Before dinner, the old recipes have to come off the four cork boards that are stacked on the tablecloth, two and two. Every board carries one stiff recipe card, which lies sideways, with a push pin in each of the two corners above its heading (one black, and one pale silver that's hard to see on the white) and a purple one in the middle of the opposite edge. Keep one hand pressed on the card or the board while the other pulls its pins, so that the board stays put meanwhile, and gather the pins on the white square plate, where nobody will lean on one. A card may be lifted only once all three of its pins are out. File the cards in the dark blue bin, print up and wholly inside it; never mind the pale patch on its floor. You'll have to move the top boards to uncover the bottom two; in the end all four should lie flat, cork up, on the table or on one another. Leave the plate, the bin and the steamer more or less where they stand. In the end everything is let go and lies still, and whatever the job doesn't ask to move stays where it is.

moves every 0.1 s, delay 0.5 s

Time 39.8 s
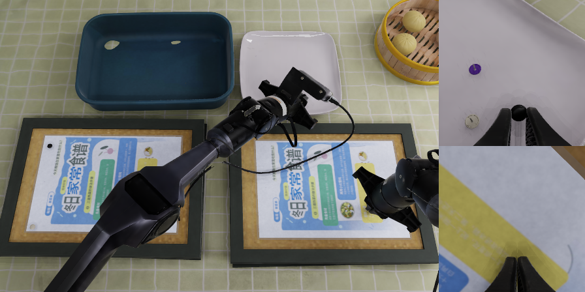C566 R576709311501600510566507425000 L547710376556561557571501430009

R500506498 L498488511503499498492
R500506498 L496485510503499498492
R500506499 L496484509503499498527
R500506499 L496484508502499498527
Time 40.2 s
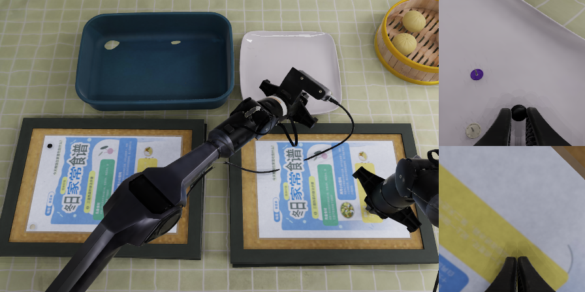C566 R576709311501600510566507425000 L547711377556560557571500430009

R500506498 L496483508502498498520
R500506498 L496484508502498498500
R500506498 L496487506
R500506499 L497490504
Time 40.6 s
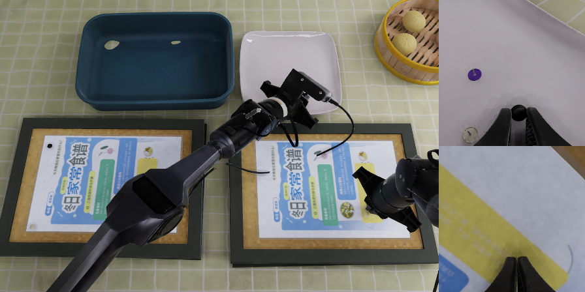C566 R576709311501600510566507425000 L548712377556559558571501430014

R500506499 L499492502
R500506498 L499494502
R500506498 L499497501
R500506498 L499498501
